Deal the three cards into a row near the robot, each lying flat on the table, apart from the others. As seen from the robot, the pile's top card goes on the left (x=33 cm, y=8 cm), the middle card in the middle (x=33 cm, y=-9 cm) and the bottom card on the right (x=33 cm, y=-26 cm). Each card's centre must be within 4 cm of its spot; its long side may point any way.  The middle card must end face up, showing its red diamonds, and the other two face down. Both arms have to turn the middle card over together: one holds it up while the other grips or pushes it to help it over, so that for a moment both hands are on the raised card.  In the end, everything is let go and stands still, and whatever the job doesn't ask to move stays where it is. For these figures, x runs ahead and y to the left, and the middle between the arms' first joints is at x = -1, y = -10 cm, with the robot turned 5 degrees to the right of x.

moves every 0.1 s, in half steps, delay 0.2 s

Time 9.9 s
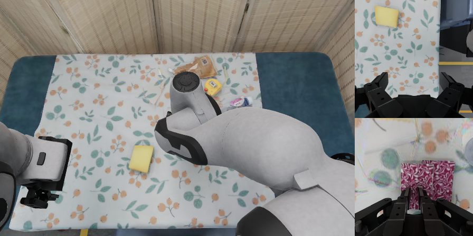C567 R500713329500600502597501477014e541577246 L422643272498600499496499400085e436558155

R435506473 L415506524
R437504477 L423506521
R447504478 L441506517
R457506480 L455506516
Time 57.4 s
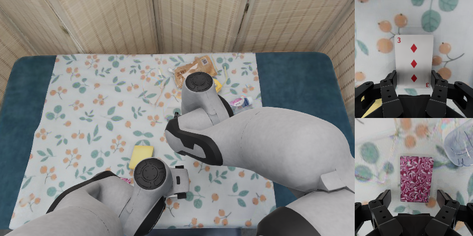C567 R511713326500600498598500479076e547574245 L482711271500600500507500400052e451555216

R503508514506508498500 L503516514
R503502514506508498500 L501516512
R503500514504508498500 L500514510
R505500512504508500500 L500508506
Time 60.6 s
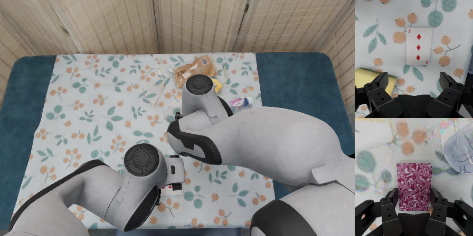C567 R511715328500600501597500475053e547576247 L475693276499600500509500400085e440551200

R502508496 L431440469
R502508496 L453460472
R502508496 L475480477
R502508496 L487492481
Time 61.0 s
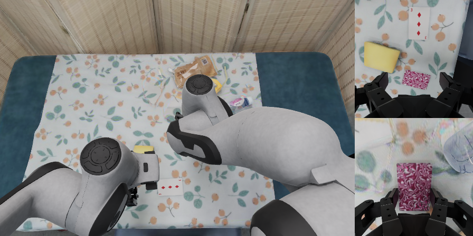C567 R511715328500600501597500475053e547576247 L463682274499600501510501400085e431550185

R502508496 L493498484
R502508496 L495502486
R502508496 L495502488
R502508496 L497500488
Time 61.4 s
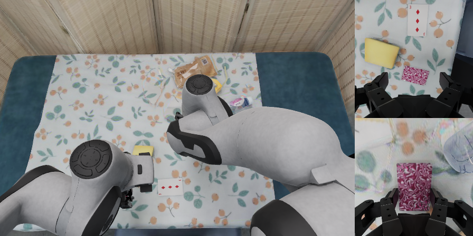C567 R511715328500600501597500475053e547576247 L461680273500600501509501400085e429551180

R502508496 L496500490
R502508496 L498498494
R502508496
R502508496
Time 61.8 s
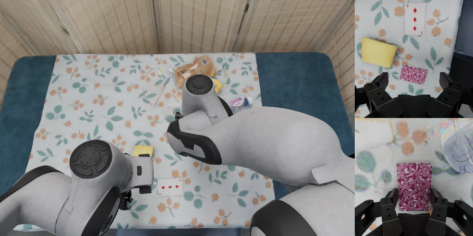C567 R511715328500600501597500475053e547576247 L461680272499600500508500400085e429551180

R502508496
R502508496
R502508496
R502508496
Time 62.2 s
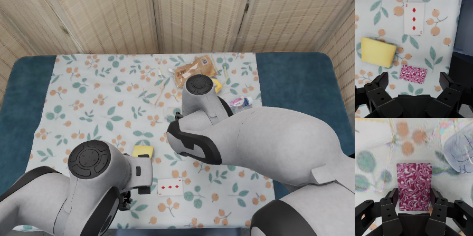C567 R511715328500600501597500475053e547575247 L460680272499600500508500400085e428551180

R502500496
R502490496
R502474494
R504456494
R509430476
R516406459
R528398417
R539400378
R551420344
R558436326
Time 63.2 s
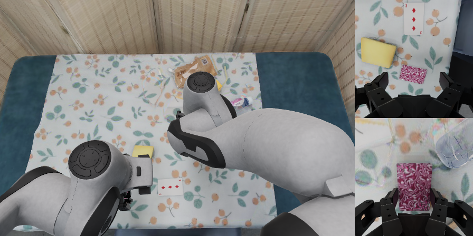C567 R513707324501600501597499474053e548570240 L461680271499600500507500400085e428551180

R560454320
R562466323
R562482327
R561494333504496502490
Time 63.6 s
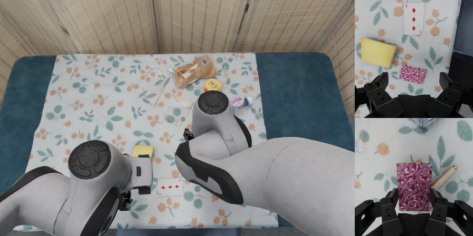C567 R520703302501600498596498473053e551560226 L461680271499600500507500400085e428551180

R554514358504496502490
R547530382506496502490
R533538421506498502490
R524542453
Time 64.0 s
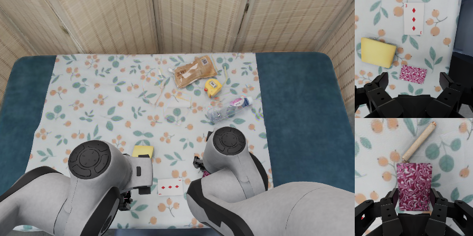C567 R526706283501600498596498474053e553555217 L461680271499600500507500400085e428551180

R515534479
R510530492
R506522496
R504514498
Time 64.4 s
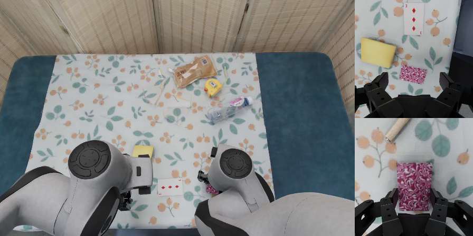C567 R529712275501600499597499475053e553556218 L461680271500600500508500400085e428551180

R502506500
hold
R502498500502500500533
R502498500502500500533
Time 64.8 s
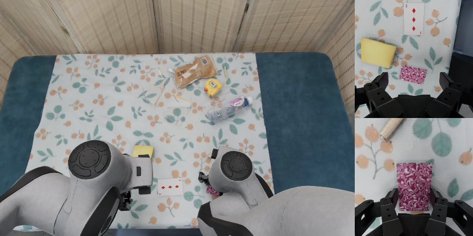C567 R530715275500600499597499475053e553557221 L461680271500600499508500400085e428551180

R500496500502500500532
R500494500502500500522
R500488498502500500513
R500482498
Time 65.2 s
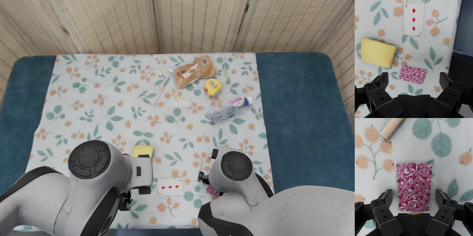C567 R530715275501600500597499475077e553557221 L461680271500600499508500400085e428551180

R500464498
R500446498
R502414496
R506390490
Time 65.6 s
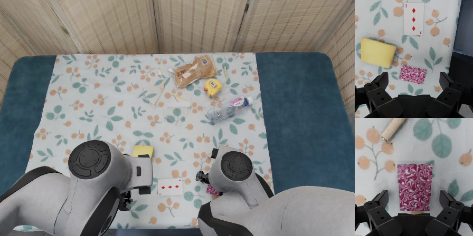C567 R529713276500600501596500474085e553556218 L461680271500600499508499400085e428551180

R511384488
R513390485
R513412481
R511434476498494500500
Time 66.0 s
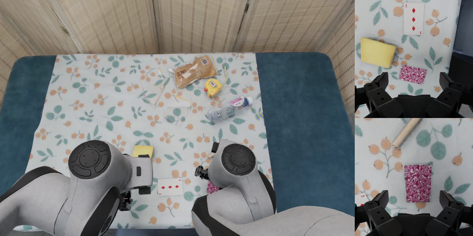C567 R529700278500600501596500472085e554552207 L461680271500600499508499400085e428551180

R509460472496494502500
R505478472496494502500
R503488472496494502500
R503492474494496502500
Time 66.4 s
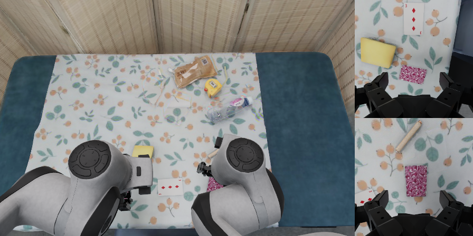C567 R530693278501600502596500473085e555551198 L461680271500600499508499400085e428551180

R501492476494496502500
R501492478496496502500
R501490482
R501492486
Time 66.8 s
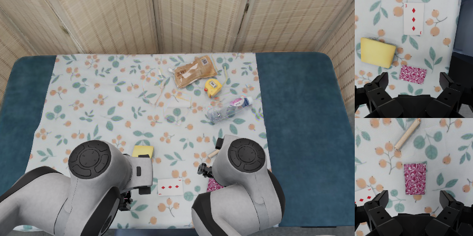C567 R530693277500600500596500473085e555550196 L461680271500600499508499400085e428551180

R500494490
R500496496
hold
hold
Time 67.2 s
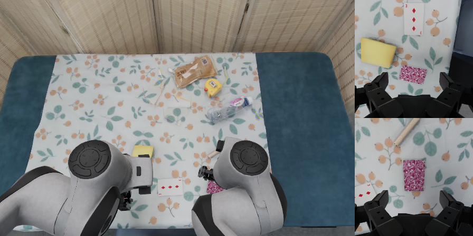C567 R530692275500600500597500475085e556550193 L461680271500600499508499400085e428551180

R498504502
R498504502
R498504502
R498504502
R498504502
R498504502
R498504502
R498504502
R498502504
R498500504
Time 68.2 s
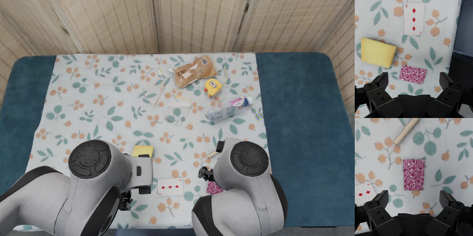C567 R530692275500600500597500475085e556550193 L461680272500600499508499400085e428551180

R498500506
R498498506
R498498506
R498500504
R500500504
hold
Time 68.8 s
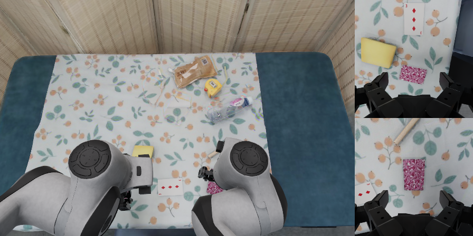C567 R530692275500600500597500475085e556550193 L461680272500600499508499400085e428551180

hold
hold
hold
hold
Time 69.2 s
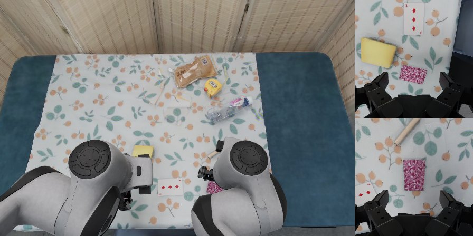C567 R530692275500600500597500475085e556550193 L461680272500600499508499400085e428551180

done
